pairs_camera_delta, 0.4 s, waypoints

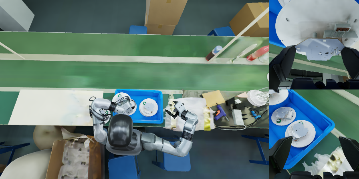R 255 119 825, -58 -35 74, 72 -64 26, 82. L -99 98 917, -28 -1 96, -81 54 -22, 76. Camera 1041, 2 -33 -94

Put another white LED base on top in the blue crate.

R: position x=+0 y=+0 z=+0 rotation rx=-0.1 ry=-0.1 rz=-0.1 | L: position x=+47 y=+20 z=-1 rotation rx=+0.9 ry=-2.8 rz=-10.1 grip=-14
